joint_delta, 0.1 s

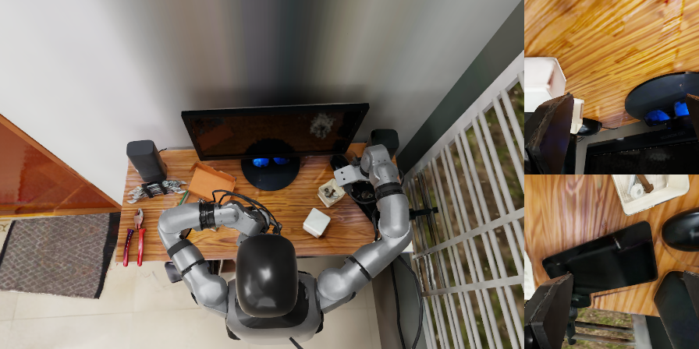R joints -95 -73 91 31 17 -7 82, 313 -279 130, -2 -1 -100, 98 18 -2, 79. L joints -96 51 -74 -30 26 -35 -71, 223 5 118, 32 -23 -92, 60 80 0, 79. Camera -45 11 1092, 39 0 -92, -4 -100 -2

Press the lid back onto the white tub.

R500497498498505499497501 L496500505499499501499501
